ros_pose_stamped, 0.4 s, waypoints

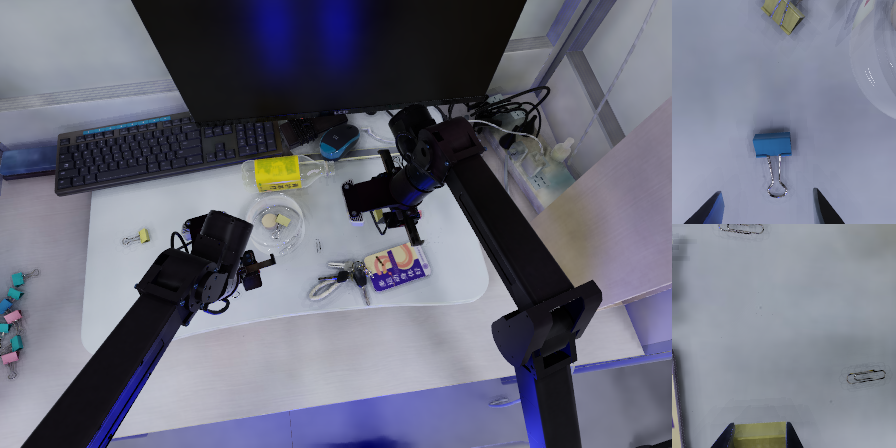R 463 -122 117, 4 36 -93, 99 14 9, 24. L 381 153 117, 32 7 -94, 19 -98 0, 45. Camera 151 -3 814, 40 -5 -92, -13 -99 0
right_pose: {position: {x: 0.4629, y: -0.1215, z: 0.1167}, orientation: {x: -0.640, y: -0.746, z: -0.150, w: 0.104}}
right_gripper: {position: 0.0241}
left_pose: {position: {x: 0.3811, y: 0.1530, z: 0.1166}, orientation: {x: -0.981, y: -0.096, z: -0.166, w: 0.019}}
left_gripper: {position: 0.0455}

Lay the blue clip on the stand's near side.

right_pose: {position: {x: 0.4640, y: -0.1223, z: 0.1195}, orientation: {x: -0.640, y: -0.746, z: -0.152, w: 0.099}}
right_gripper: {position: 0.0177}
left_pose: {position: {x: 0.3988, y: 0.1589, z: 0.0723}, orientation: {x: -0.980, y: -0.105, z: -0.166, w: 0.024}}
left_gripper: {position: 0.0459}
